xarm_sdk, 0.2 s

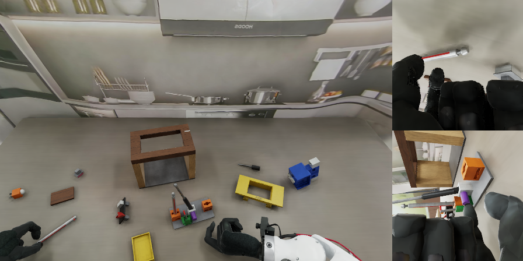R 379 -73 34, 70 28 -65, 6 -94 -33, 19, tips -17 -135 176, -17 -166 176, -15 -132 119, 0 -126 108, 13 -127 98. L 324 429 39, 46 -63 -62, 71 68 -17, 16, tips -6 143 186, -7 168 180, -9 142 118, 2 139 106, 16 129 87. Camera 96 -6 694, 72 1 -69, 3 -100 1
right.set_servo_cartesian([379.2, -72.7, 33.8, -153.0, -42.8, -15.2])
right.set_gripper_position(174)
right.move_thumb(-17.0, -134.6, 175.6)
right.move_index(-16.8, -166.4, 176.2)
right.move_middle(-14.8, -132.0, 119.0)
right.move_ring(-0.2, -126.5, 107.5)
right.move_little(12.5, -127.5, 98.0)
left.set_servo_cartesian([324.4, 428.7, 39.4, -164.5, 50.1, 146.1])
left.set_gripper_position(136)
left.move_thumb(-5.7, 142.5, 185.9)
left.move_index(-7.1, 168.0, 180.2)
left.move_middle(-9.2, 141.9, 117.9)
left.move_ring(1.9, 139.1, 106.0)
left.move_little(16.2, 129.1, 86.9)

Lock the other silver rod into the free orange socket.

right.set_servo_cartesian([379.2, -72.8, 33.8, -152.9, -42.8, -15.3])
right.set_gripper_position(167)
right.move_thumb(-17.1, -134.5, 175.6)
right.move_index(-16.9, -166.5, 176.2)
right.move_little(12.6, -127.5, 98.1)
left.set_servo_cartesian([328.3, 436.8, 41.2, -164.9, 50.5, 146.2])
left.set_gripper_position(144)
left.move_thumb(-5.6, 142.5, 185.9)
